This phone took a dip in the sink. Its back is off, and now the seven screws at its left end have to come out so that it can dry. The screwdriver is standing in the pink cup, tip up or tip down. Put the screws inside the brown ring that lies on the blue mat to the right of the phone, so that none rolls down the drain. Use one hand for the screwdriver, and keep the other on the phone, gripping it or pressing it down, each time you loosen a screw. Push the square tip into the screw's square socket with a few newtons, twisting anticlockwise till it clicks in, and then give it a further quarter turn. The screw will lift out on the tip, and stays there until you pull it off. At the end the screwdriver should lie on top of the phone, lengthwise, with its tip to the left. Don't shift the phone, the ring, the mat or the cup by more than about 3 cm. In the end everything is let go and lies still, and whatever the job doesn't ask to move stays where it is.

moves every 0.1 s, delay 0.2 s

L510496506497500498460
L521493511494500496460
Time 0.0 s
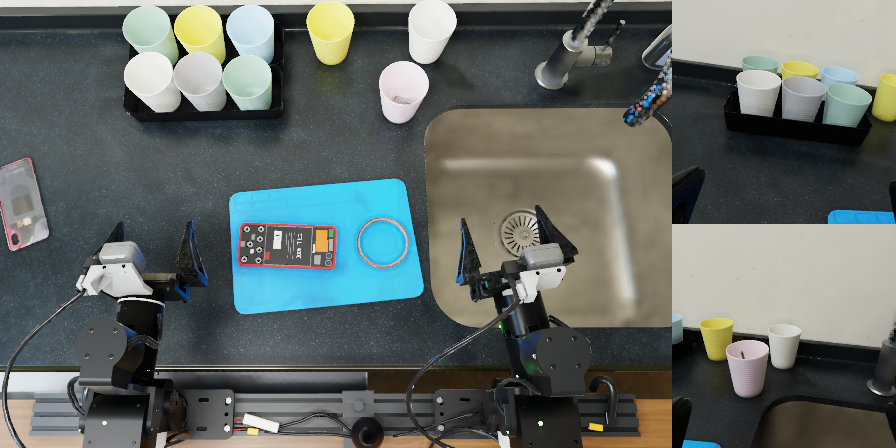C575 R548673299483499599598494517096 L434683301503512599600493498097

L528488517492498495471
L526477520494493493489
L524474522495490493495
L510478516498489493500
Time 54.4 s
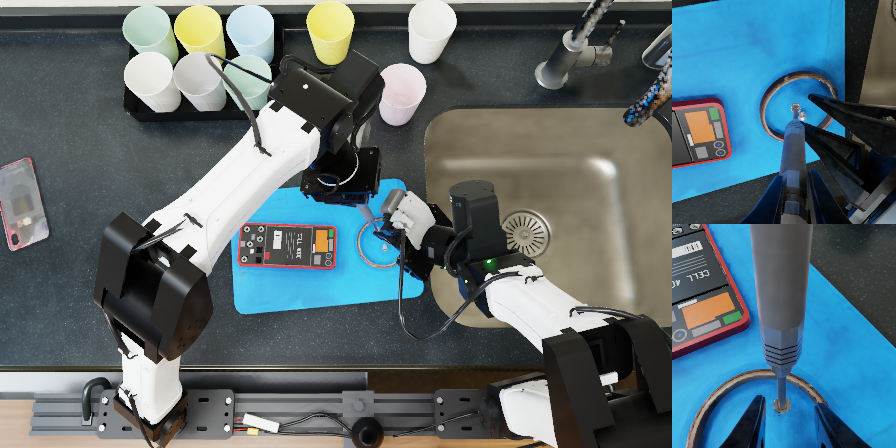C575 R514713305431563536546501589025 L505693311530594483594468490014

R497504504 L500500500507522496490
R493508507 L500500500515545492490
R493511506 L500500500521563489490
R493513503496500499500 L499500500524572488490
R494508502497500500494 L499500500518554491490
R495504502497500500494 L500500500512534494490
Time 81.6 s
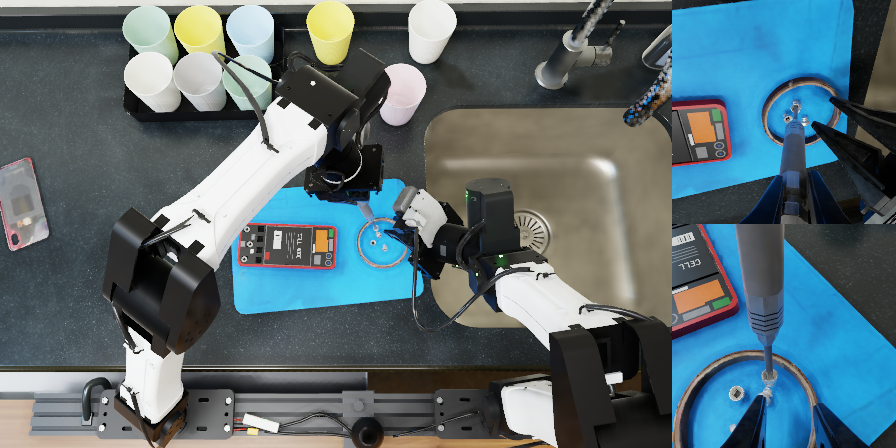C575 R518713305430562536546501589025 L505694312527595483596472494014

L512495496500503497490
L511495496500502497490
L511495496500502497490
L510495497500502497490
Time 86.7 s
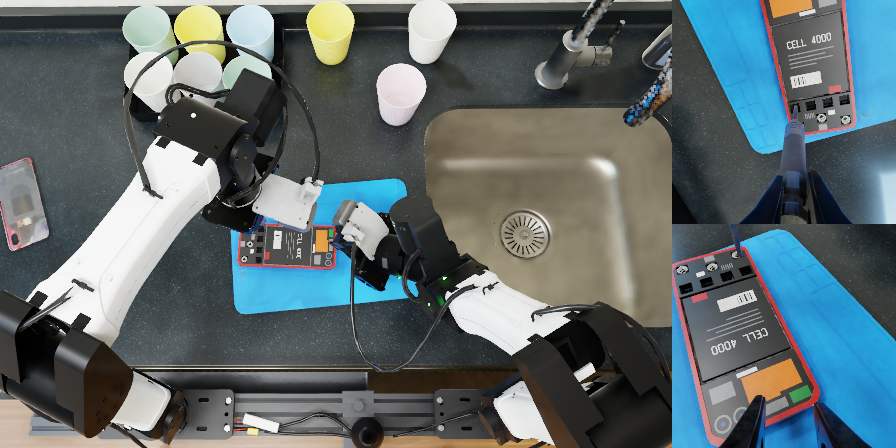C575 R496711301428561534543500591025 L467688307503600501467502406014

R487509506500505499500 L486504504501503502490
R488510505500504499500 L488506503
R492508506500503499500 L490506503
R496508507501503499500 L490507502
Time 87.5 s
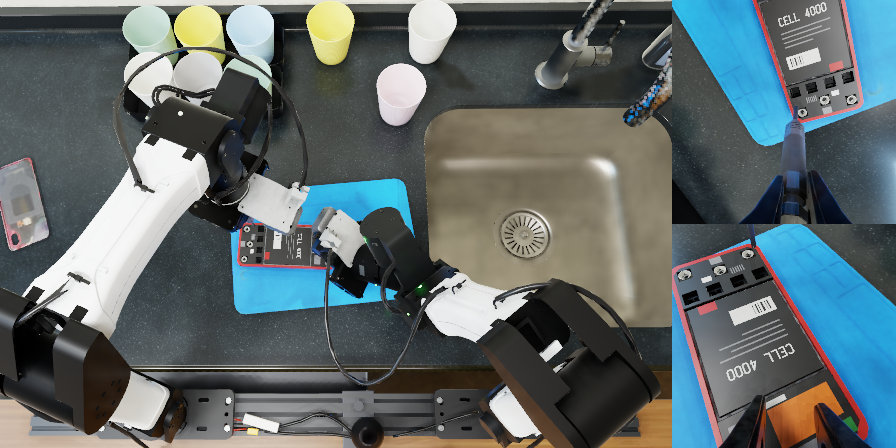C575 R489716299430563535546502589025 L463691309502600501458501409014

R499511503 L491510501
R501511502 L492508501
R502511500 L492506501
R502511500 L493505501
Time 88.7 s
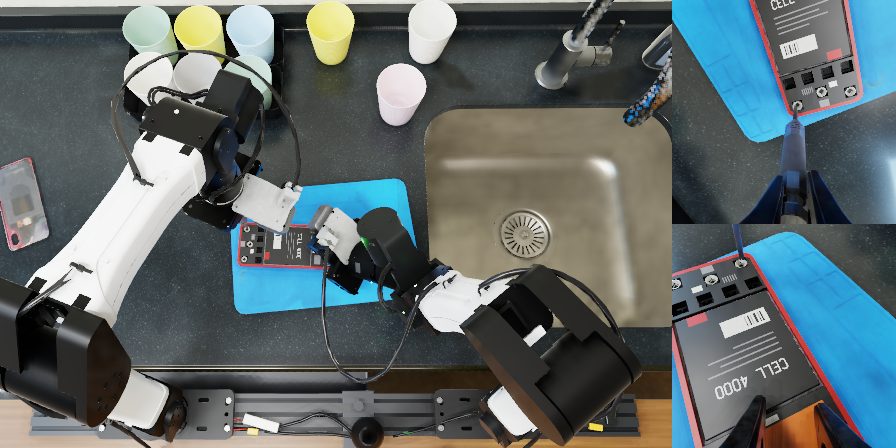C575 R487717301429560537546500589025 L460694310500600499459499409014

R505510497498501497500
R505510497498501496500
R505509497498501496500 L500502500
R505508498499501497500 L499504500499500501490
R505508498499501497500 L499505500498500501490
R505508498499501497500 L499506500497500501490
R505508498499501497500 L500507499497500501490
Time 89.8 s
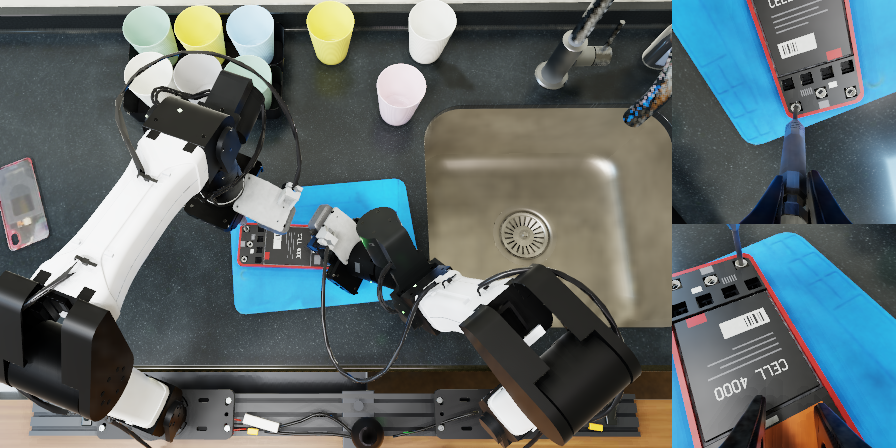C575 R487717301429560537546500589025 L460696310499600497459497409014

R505508498499501497500 L499511498496444504490
R505508498499501497500 L499511498497430505490
R505508498499501497500 L499511498497423505490
R505508498499501497500 L499511498497419505490
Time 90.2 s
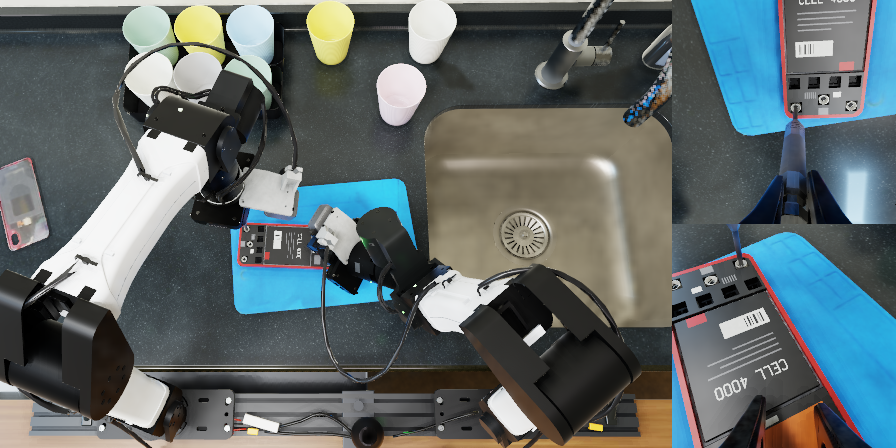C575 R487717301429560537546500589025 L460696310499600497492497400014

R505508498499501497500 L500511498497418505490
R505508498499501497500 L500511497497417505490
R505508498499501497500 L500509497498417505490
R505508498499501497500 L500510496497431504490
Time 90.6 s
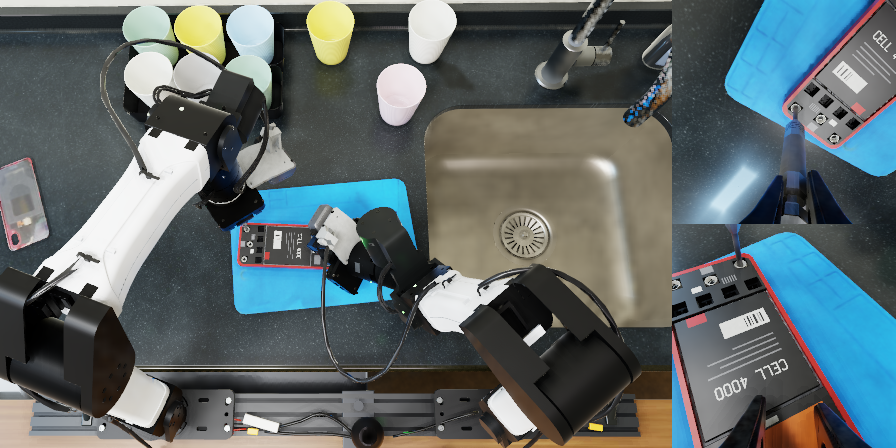C575 R487717301429560537546500589025 L459696310498600496555498416014

R505508498499501497500 L500510496497446504490
R505508498499501497500 L500510496497443504490
R505508498499501497500 L500510496497434504490
R505508498499501497500 L500511495497426504490
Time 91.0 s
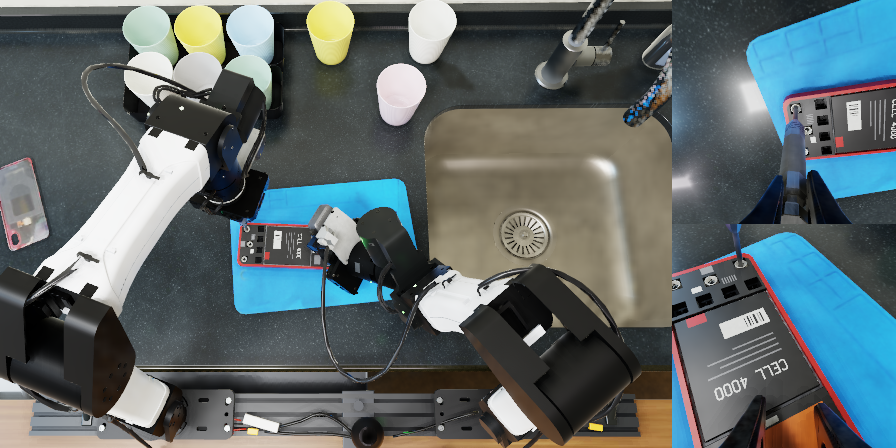C575 R487717301429560537546500589025 L459696309498600496595501470014

R505508498499501497500 L500511495497421505490
R505508498499501497500 L500511495497419505490
R505508498499501497500 L500511495498417505490
R505508498499501497500 L500511495498417505490
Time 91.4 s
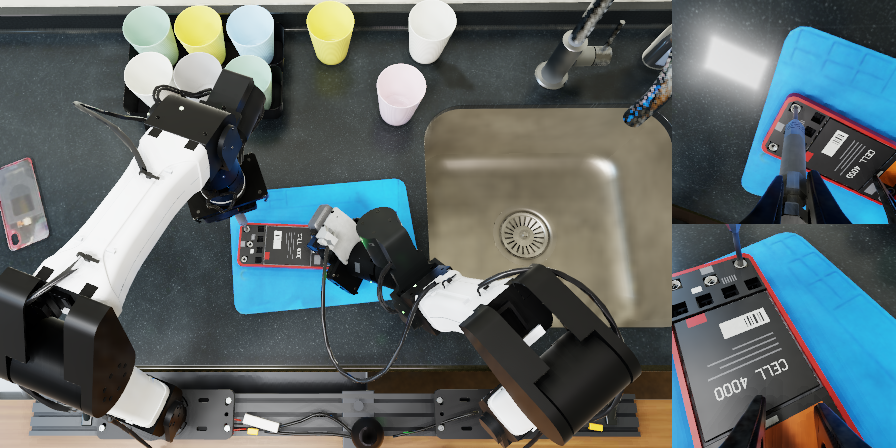C575 R487717301429560537546500589025 L459696309498600496590503543014

R505508498499501497500 L500511495497417505490
R505508498499501497500 L501502497500440502490
R505508498499501497500 L502493498503462499490
R505508498499501497500 L502486499506480498490
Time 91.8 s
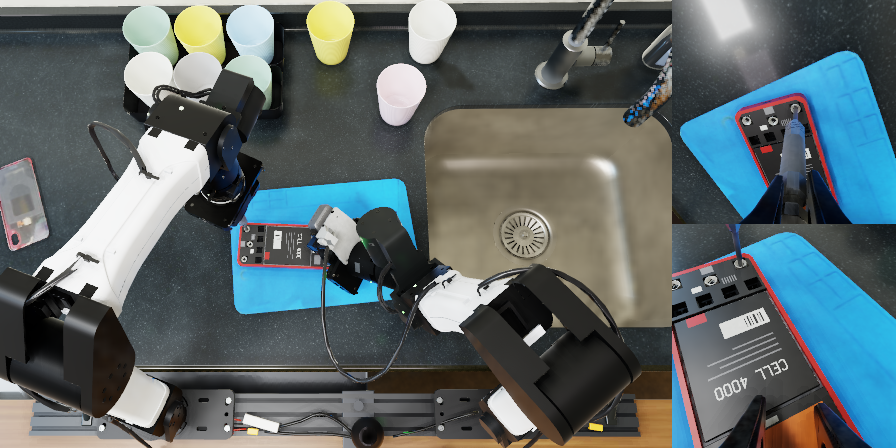C575 R487717301429560537546500589025 L460696309498600495535505594014

R505508498499501497500 L501478499508489497490
R505508498499501497500 L501467499512494495490
R505508498499501497500 L501458499515496494490
R505495498499501497500 L501467498512521497490
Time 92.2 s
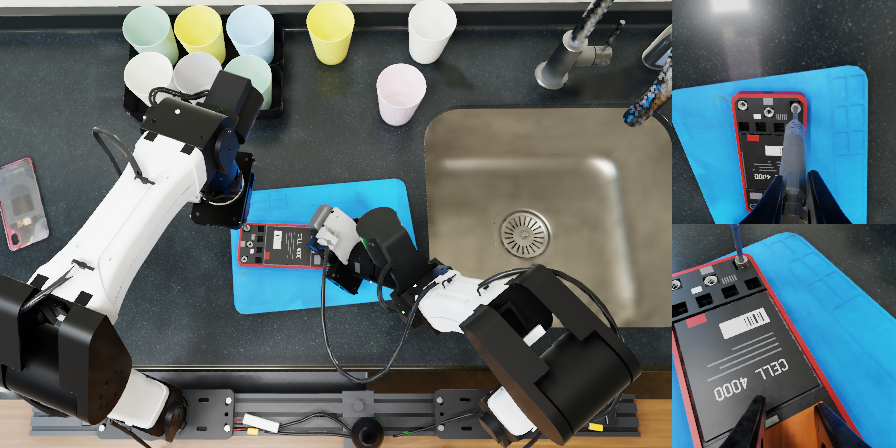C575 R487717301429560537546500589025 L460694309500600498513502599014

R505482498499501497500 L501480499508545502490
R514476497 L502491499506565506490
R518470500 L502492499505576508490
R526469502505499504500 L511493500504562504490
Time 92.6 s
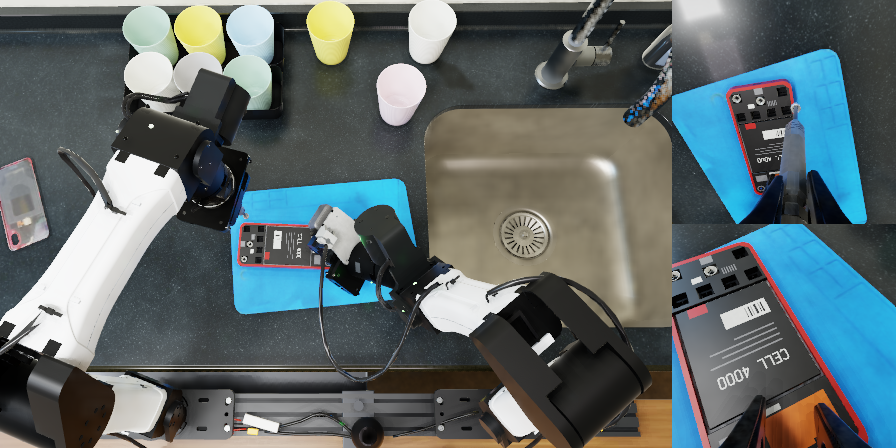C575 R489717300432565534547502588025 L460686309503600508534491594014

R534469503506498505500 L520493501503545499490
R531473499506496506500 L524494502501529496490
R530476496507494506500 L533494503500523494490
R531478495507493506500 L540493503500522492490
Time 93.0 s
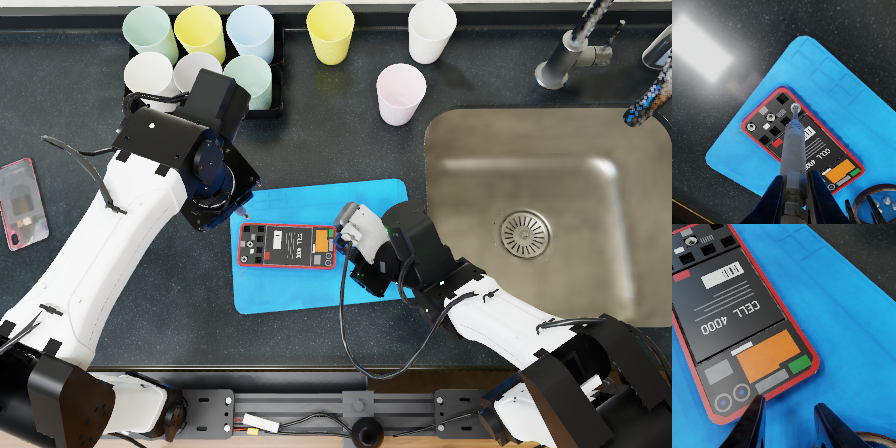C575 R500713299437569536552503585025 L460687309504600508578492562014

R527480495507492506500 L538492502500519492490
R518485497508492507500 L542493500499520491490
R512492497508491506500 L547493500499521490490
R503498498507492506500 L553494497498524488490
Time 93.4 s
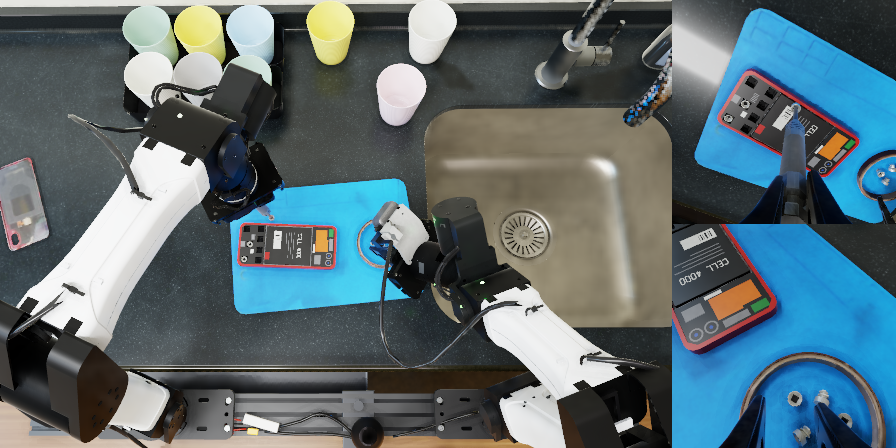C575 R512712298437569536553504584025 L468688310509599504588490547014

R495500500507493505500 L555494494497525488490
R493498499505494505500 L555494492497525487490
R495494499504495504500 L554494490497524487490
R495489500505496505500 L540492491498518489490
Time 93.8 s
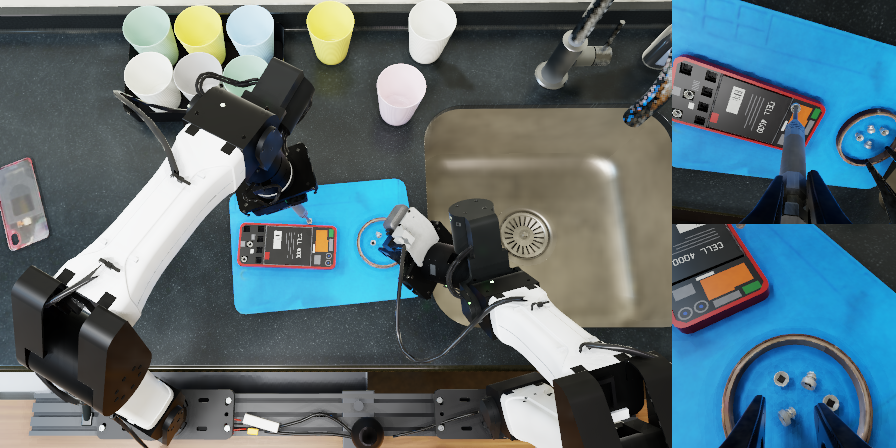C575 R516715298435567536551503586025 L483689310519598497595483525014

R495488501506496505500 L535493490498516491490
R495488501505496505500 L532494490499514492490
R496489500505496505500 L533496489499514492490
R496489500504497504500 L529496489499513493490
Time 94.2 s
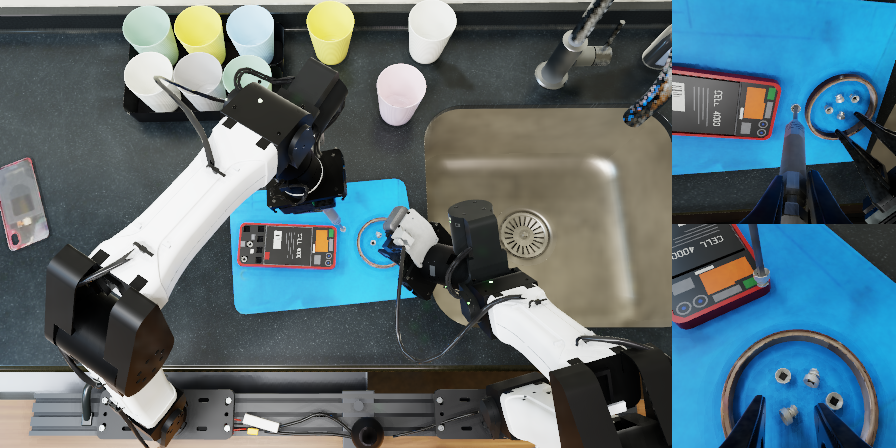C575 R515715298435567536550503587025 L493690308525596490597475509014

R498491500504498503500 L525496492500511494490
R499493502503499502500 L522496494500509495490
R500496502 L520497494501507495490
L519497495501507495490
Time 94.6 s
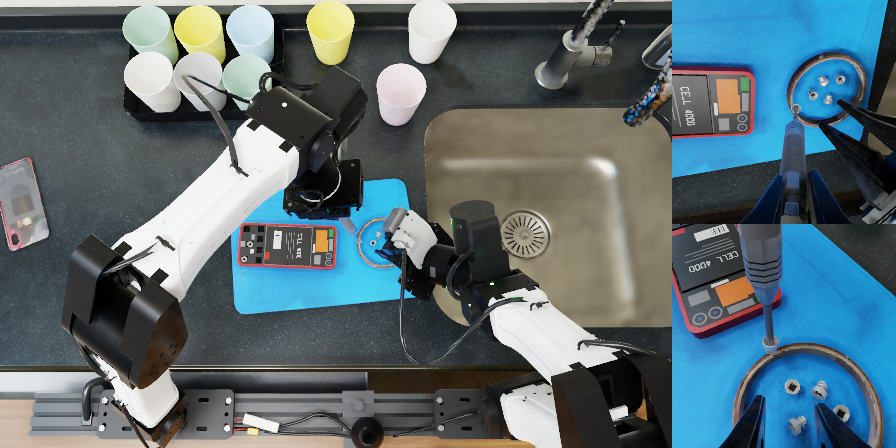C575 R514713298431563535547502588025 L499693305527595485596473499014

L518497495501506496490
L517499493500506497490
L517499494500506496490
L514496495500505496490
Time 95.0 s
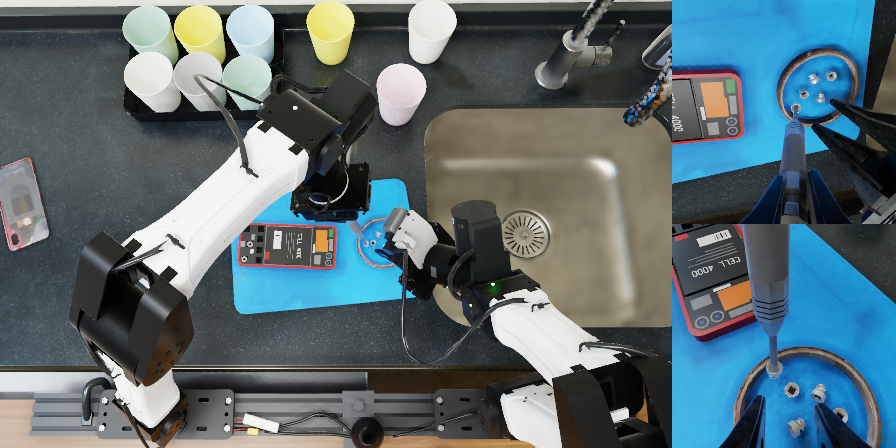C575 R514713298431563535546502589025 L501694305527595484596472495014

L512494496500504496490
L511494496500503497490
L511494496500502497490
L511494497500502497490
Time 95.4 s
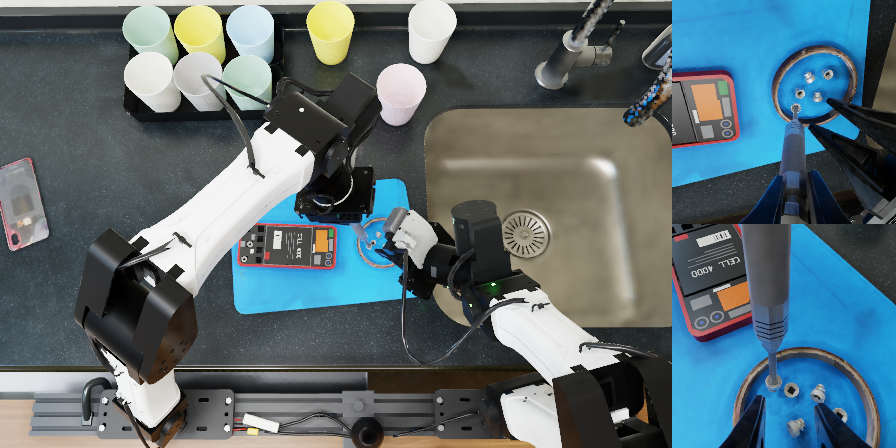C575 R514713298431563535546501589025 L502695304527595483596471493014

L510494498501502497490
L507495499
L503497500
L502497501
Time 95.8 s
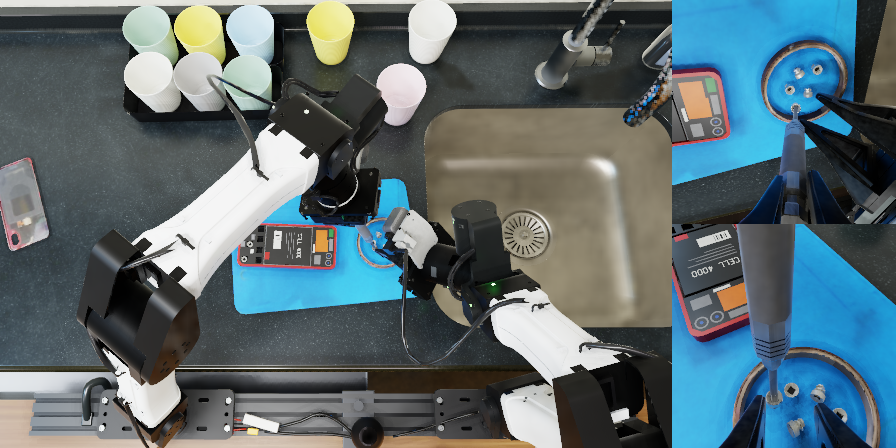C575 R514713298431563535546501589025 L504694303528594482595470491014

L501498501
hold
hold
hold
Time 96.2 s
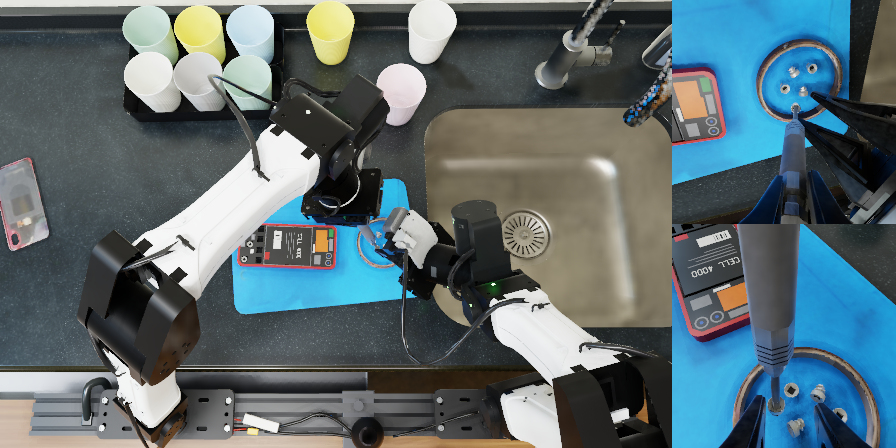C575 R514713298431563535546501589025 L505694303529594483595469491014

hold
R496504503 L500499500507522496490
R492507506 L500499500515544492490
R492512503 L500499500521562489490
R492513499495500499500 L499499500524571488490
R494509498496500499494 L499499500518554491490
R496506498497500499494 L499499500511534494490
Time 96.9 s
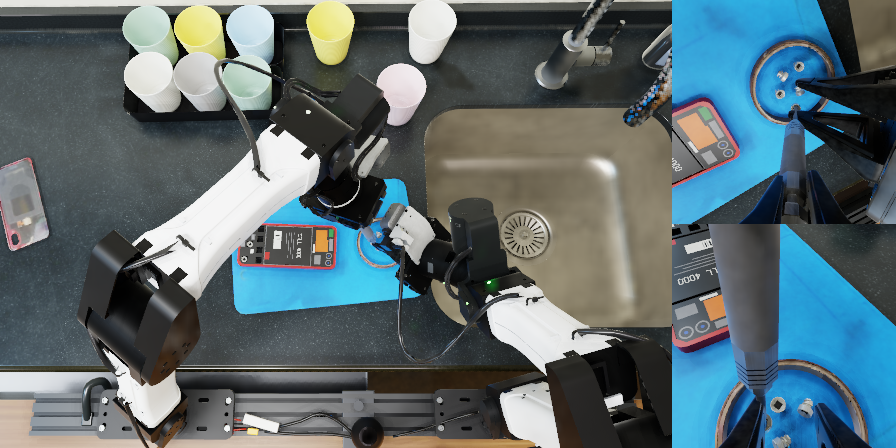C575 R513713300431561538547498588025 L505694304529594483580466451014

R496505499 L500499500506517497490
R496504499 L500499500503508499490
R496504498 L499499500501504499490
R498503499
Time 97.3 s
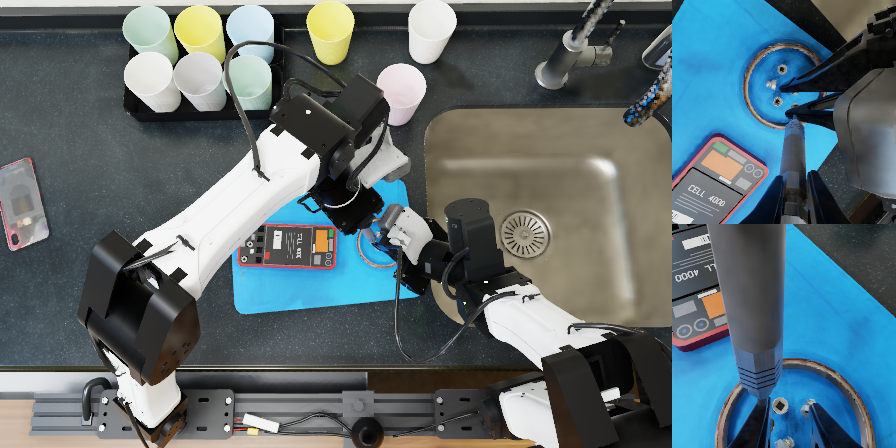C575 R513714300431562538547499588020 L505694304530594483556468424014

R499502500499500500487
R499501500499500500487
R499500500500500500495
hold
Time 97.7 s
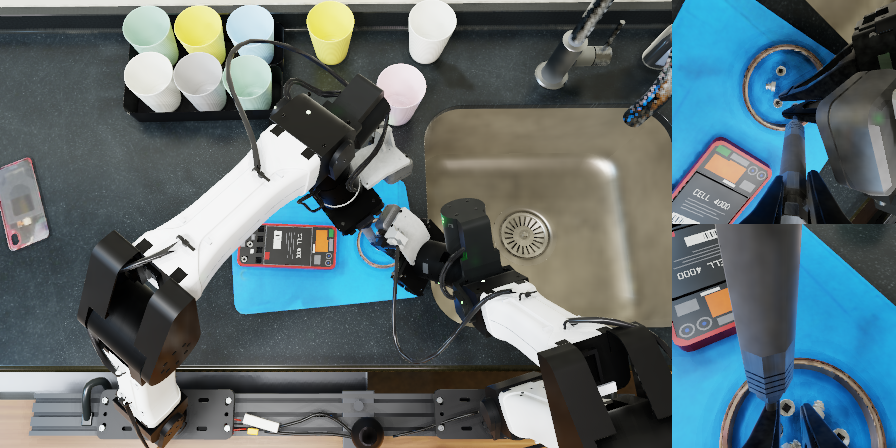C575 R512715300431563536547500588010 L505694304530594484553469421014

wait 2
L499494500500499499490
L499490500502499499490
L498483499503499498490
L497477499505499497490
L495471499506499497490
L494467498507499496490
R501501499499500500518 L486476500510506498490
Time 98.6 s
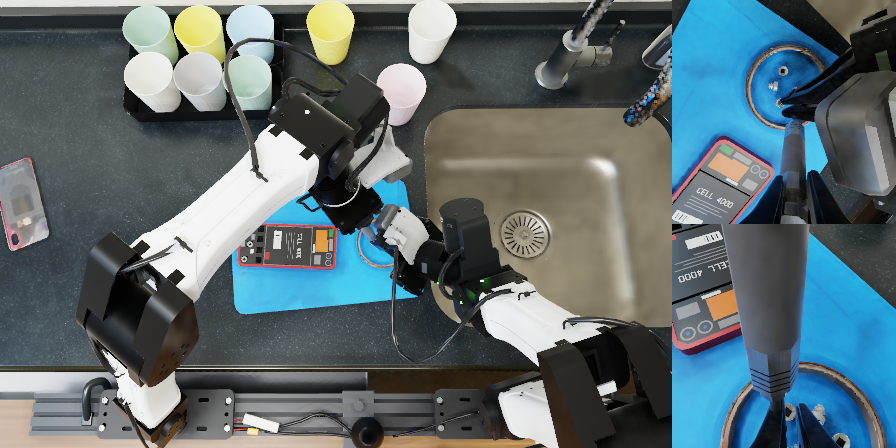C575 R511715300431563537547500588008 L505692304530594485553471420014

R501500499499500500518 L477486501512513502490
R500500499499500500510 L469495500513519505490
L461503500514522509490
L458505501514523510490
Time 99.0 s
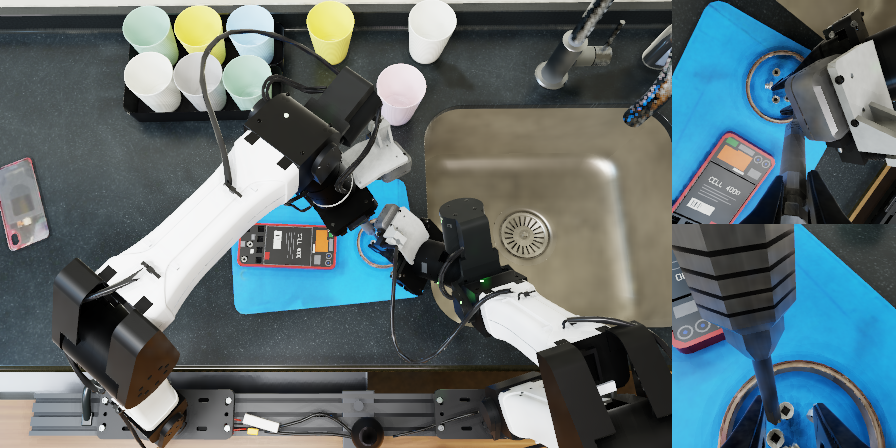C575 R512715300431563537547500588025 L503684303533594490545475414014

L458505500514524511490
L458504499514525511490
L458504499513525512490
L457504498512525512490
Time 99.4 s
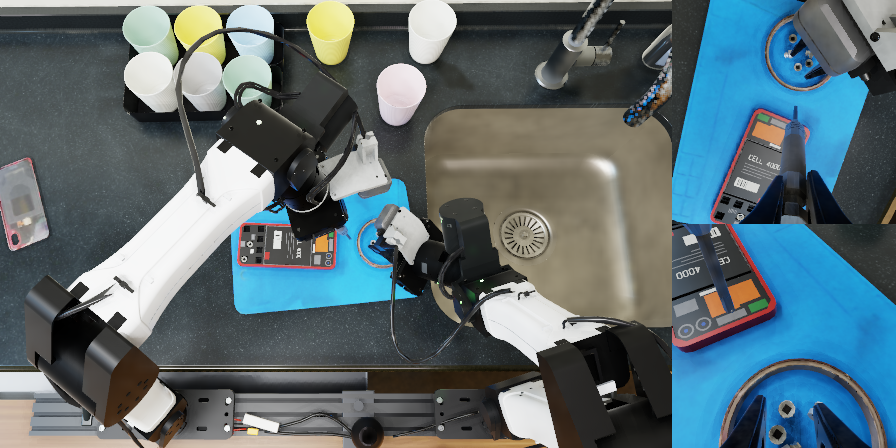C575 R512715300432563536547500588025 L494684303526596495526488404014

L457504498511525513490
R491495500 L457505496510526513490
R482491500 L458505496510526513490
R469491501 L458506496508526514490
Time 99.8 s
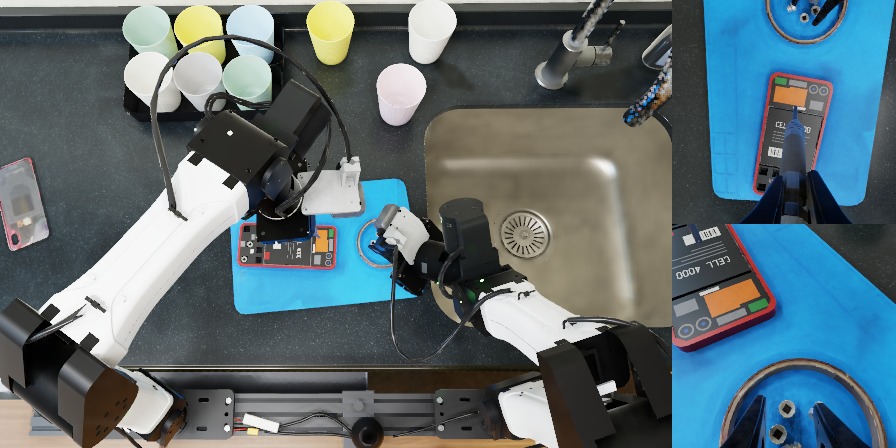C575 R512715300432563536547501588025 L485684302519598500505499400014

R463493502 L458507498507525514490
R472497504501503500500 L466508499505519512490
R477503504499505499500 L467510501502517510490
R478506504499505499500 L469512503501515509490
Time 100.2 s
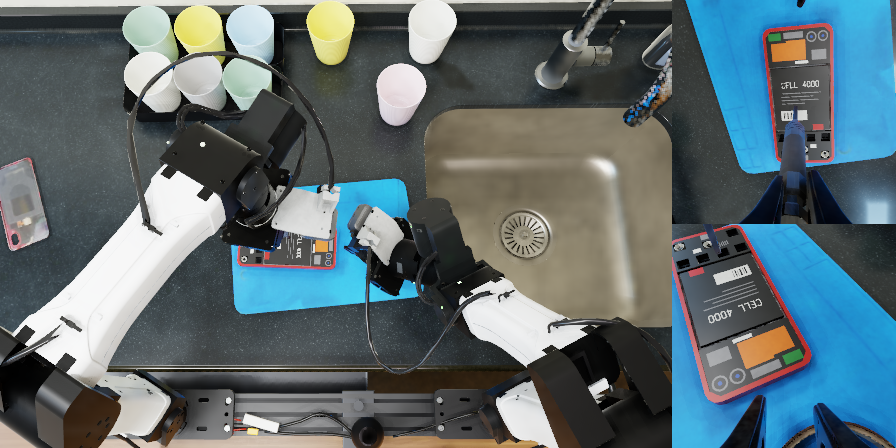C575 R501712299429562534544500590025 L474685301510599504477507403014

R476504504500504499500 L469512503500514508490
R485504504500504499500 L476510500500510507490
R490506504500503499500 L482512500499507506490
R491509504 L484514499498504506490
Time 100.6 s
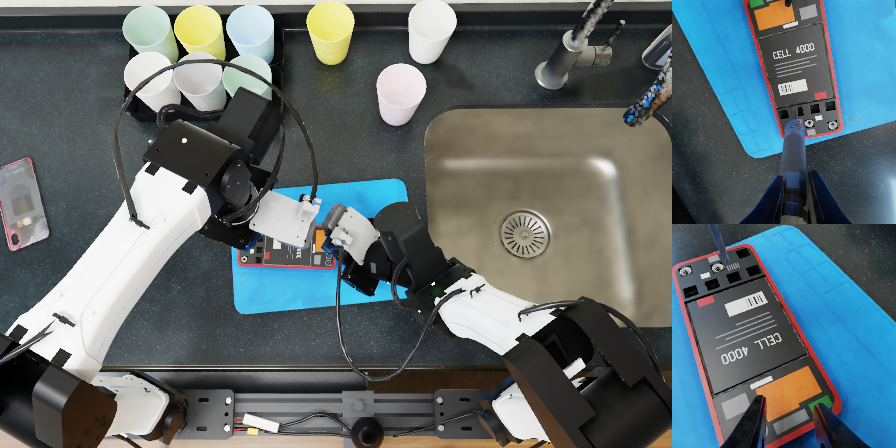C575 R492713299430563534545501589025 L467687303506600504463506407014

R490510503 L485515500498502506490
R494510501 L485516501498500506490
R497509501 L486518501497500506490
R499509501 L486519501497500506490
